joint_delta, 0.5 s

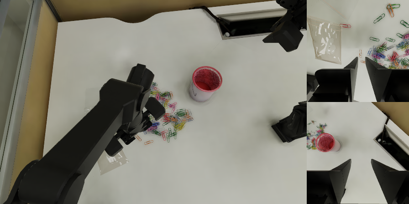R joints -13 71 66 -68 -16 -39, 253 -322 193, 34 20 -92, 48 -88 -2, 50. L joints -42 93 57 -55 0 -57, 192 135 54, -2 1 -100, 26 -96 -2, 18. Camera 49 141 598, 36 -16 -92, -43 -91 0

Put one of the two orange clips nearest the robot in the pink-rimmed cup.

R323609647398501379499 L497519458561501483501
